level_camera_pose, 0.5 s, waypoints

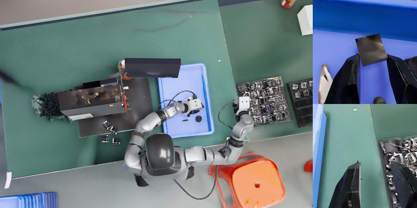R 402 1864 374, -5 65 76, 100 0 6, 35. L 213 1981 362, 71 69 16, 24 -1 -97, 30. Camera 2013, 0 98 19, 100 0 0
R600966343495565576600500506035 L553995341571569516524499403030

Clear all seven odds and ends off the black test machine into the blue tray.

R600966343495565576600500506036 L554998342571568517523500403000
